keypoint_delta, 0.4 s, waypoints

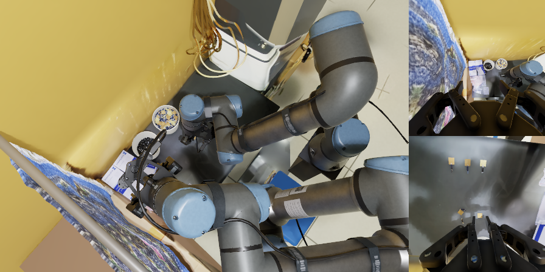R -42 1215 364, 0 100 0, -53 0 -85, 27. L -140 784 117, -39 87 30, 62 1 79, 88. Camera 1255, 0 96 28, 100 0 0

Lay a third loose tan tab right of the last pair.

R500526500497500495503500505
